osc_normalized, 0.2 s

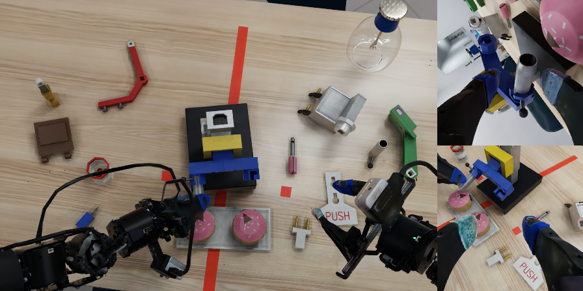R 238 -158 188, 46 75 -48, 84 -55 -4, 43. L 241 31 75, 59 -70 -40, 11 56 -82, 42. Camera 60 -25 895, 32 4 -95, 12 -99 0

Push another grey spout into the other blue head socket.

[0.018, -0.033, -0.070, -0.184, -0.081, 0.126, 0.06, 0.000, 0.000, 0.000, 0.000, 0.000, 0.000, 0.07]
